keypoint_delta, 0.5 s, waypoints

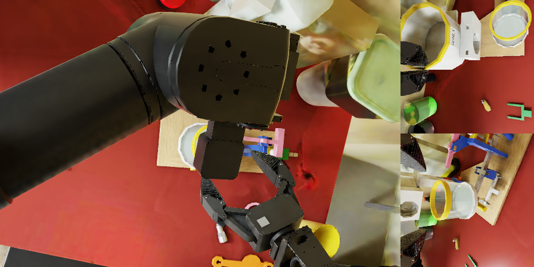R 311 674 -34, -24 70 67, -94 1 -34, 92. L 217 611 130, 3 97 26, -100 0 10, 4. Camera 868, 37 93 1, 93 -37 0

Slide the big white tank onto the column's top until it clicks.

R500501500504498502496498499 L495500501503499499494499500
